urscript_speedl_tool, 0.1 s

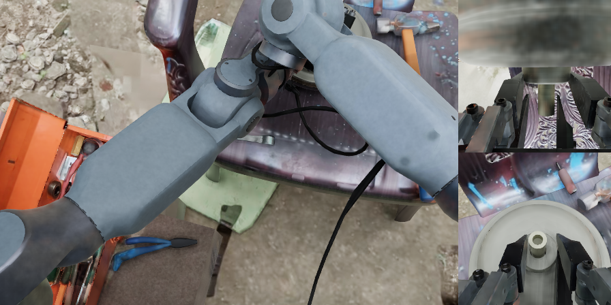R 125 783 433, 25 85 47, 87 2 -50, 29. L 114 808 426, 55 51 66, -78 1 63, 41. Camera 859, -6 97 24, 100 6 0

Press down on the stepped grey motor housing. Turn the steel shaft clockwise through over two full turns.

speedl(in_tool([-0.003, -0.029, -0.006, 0.89, -0.02, -0.89]), a=5) # right
rq_move(180) # right
speedl(in_tool([0.000, 0.000, 0.000, 0.00, 0.00, 0.00]), a=5) # left
rq_move(204) # left
